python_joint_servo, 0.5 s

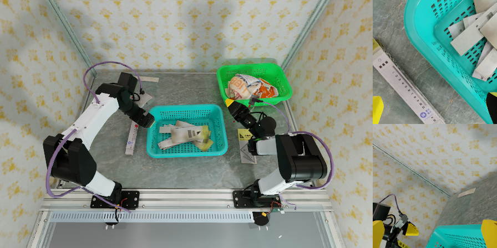R joints 1 92 22 84 -40 65, 360 -186 212, 72 67 18, 48 -30 -82, 93. L joints -10 91 80 -63 9 22, 324 197 156, 21 -21 -95, -61 -79 4, 92. Camera -112 3 855, 50 -1 -87, 0 -100 0
right.servo_j([0.024, 1.597, 0.381, 1.457, -0.700, 1.139])
right.gripper.move(0.093)
left.servo_j([-0.180, 1.595, 1.393, -1.103, 0.161, 0.389])
left.gripper.move(0.092)

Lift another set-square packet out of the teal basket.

left.servo_j([-0.386, 1.686, 1.466, -1.110, 0.186, 0.448])
left.gripper.move(0.093)
